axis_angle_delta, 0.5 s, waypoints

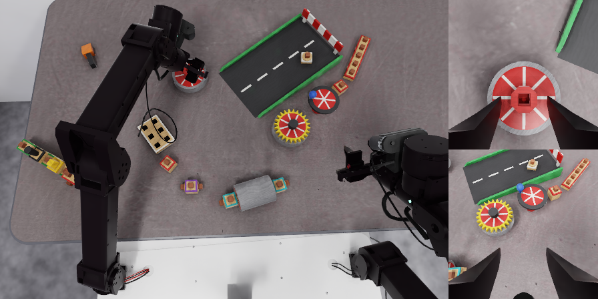R 244 -260 190, 68 12 -73, 17 -99 0, 52. L 531 112 73, 34 -24 -91, -56 -83 1, 52. Camera 76 32 765, 30 -1 -95, -5 -100 0

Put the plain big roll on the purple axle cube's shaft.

right position: 0.0 0.0 0.0
left position: 0.3 -0.3 -1.9; rotation: 0.27 0.76 -0.58 0.3; gripper: 5.3
